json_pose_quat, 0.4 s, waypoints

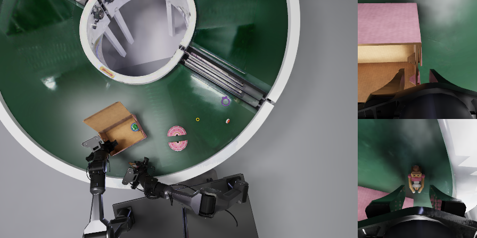R 242 182 31, 34 41 -84, -77 64 0, 45. L 397 283 90, 46 17 -87, -26 97 5, 36. Camera 380 -85 1189, 4 -2 -100, -26 -97 1
{"right": {"position": [0.242, 0.182, 0.031], "rotation": [0.253, -0.408, 0.869, 0.119], "gripper": 0.045}, "left": {"position": [0.397, 0.283, 0.090], "rotation": [0.245, -0.119, 0.961, 0.056], "gripper": 0.036}}

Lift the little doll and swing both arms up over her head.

{"right": {"position": [0.242, 0.179, 0.019], "rotation": [0.248, -0.407, 0.872, 0.112]}, "left": {"rotation": [0.245, -0.118, 0.961, 0.056]}}
